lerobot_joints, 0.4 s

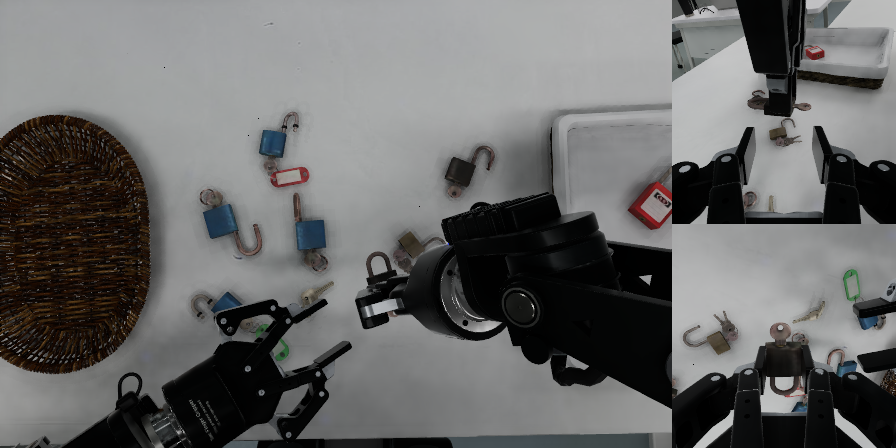R joints 85 -14 -24 82 -30 25 -20, 312 -38 124, 0 34 -94, -30 90 32, 31. L joints 0 27 -42 -99 -12 -8 4, 274 25 134, 51 -80 -31, -86 -48 -17, 46. Camera 311 5 703, 12 2 -99, 1 -100 -2
{"right_j1.pos": 85.3, "right_j2.pos": -14.0, "right_j3.pos": -23.7, "right_j4.pos": 81.7, "right_j5.pos": -30.3, "right_j6.pos": 25.2, "right_j7.pos": -20.3, "right_grip.pos": 36, "left_j1.pos": 0.2, "left_j2.pos": 26.9, "left_j3.pos": -41.7, "left_j4.pos": -98.9, "left_j5.pos": -11.7, "left_j6.pos": -7.9, "left_j7.pos": 4.3, "left_grip.pos": 53}

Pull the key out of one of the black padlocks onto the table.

{"right_j1.pos": 79.1, "right_j2.pos": -16.8, "right_j3.pos": -15.1, "right_j4.pos": 82.5, "right_j5.pos": 9.0, "right_j6.pos": -1.2, "right_j7.pos": -37.7, "right_grip.pos": 0, "left_j1.pos": 0.1, "left_j2.pos": 26.8, "left_j3.pos": -41.6, "left_j4.pos": -98.9, "left_j5.pos": -11.6, "left_j6.pos": -7.8, "left_j7.pos": 4.3, "left_grip.pos": 54}
